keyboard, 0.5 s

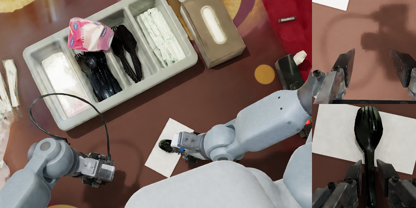R 86 1411 149, -29 96 6, 21 0 98, 23. L -145 1336 66, 36 93 -8, -22 0 -98, 48. Camera 1449, 0 98 21, 100 0 0

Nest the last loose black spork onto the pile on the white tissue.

R> r18 z5
